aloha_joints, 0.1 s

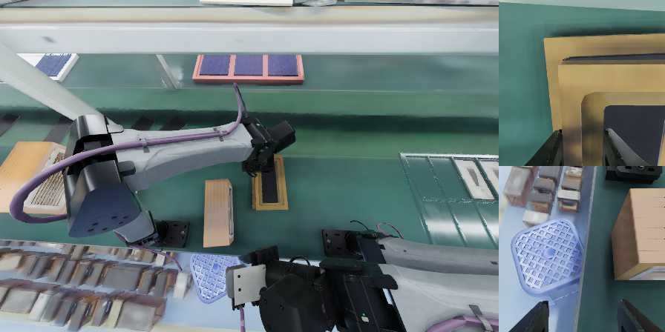R joints 101 75 42 -12 2 2, -62 24 147, -10 70 -71, 99 13 0, 40. L joints -57 117 88 -54 -5 -59, 239 -4 74, 13 -5 -99, 5 -100 5, 22. Camera 57 9 568, 35 4 -94, 5 -100 -2
[-0.988, 2.051, 1.536, -0.946, -0.084, -1.033, 0.25, 1.765, 1.307, 0.726, -0.208, 0.043, 0.043, 0.45]

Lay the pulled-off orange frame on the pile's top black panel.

[-0.974, 2.075, 1.508, -0.940, -0.113, -1.042, 0.00, 1.774, 1.325, 0.735, -0.260, 0.048, 0.050, 0.45]
